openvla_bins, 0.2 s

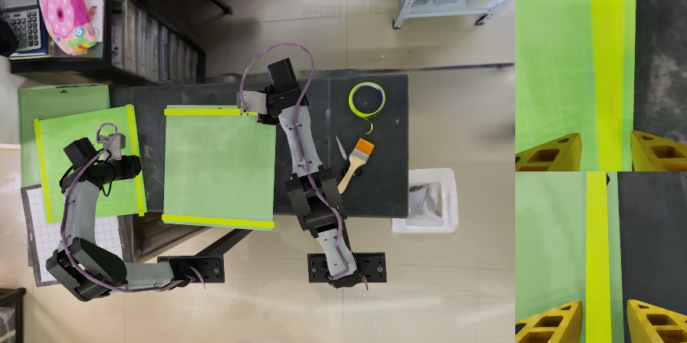R 4 -177 1047, -47 -3 88, 2 -100 -2, 30. L -385 -23 1122, 16 -20 97, 97 -13 -19, 32. Camera 1055, -20 2 -98

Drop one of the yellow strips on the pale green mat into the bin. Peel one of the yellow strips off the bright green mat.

129 128 131 128 128 128 80 129 128 131 128 128 128 83
